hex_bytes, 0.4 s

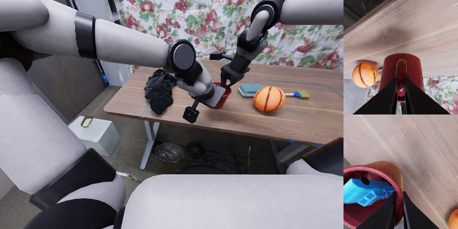R 216 279 429, -16 98 13, 75 3 66, 9. L 147 293 362, 44 77 47, -73 0 69, 9. Base. Camera 416, 0 72 70, 100 0 0

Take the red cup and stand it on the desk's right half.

7FD8198047EB8037FDFFF7F97FD7F8800800800835800800800
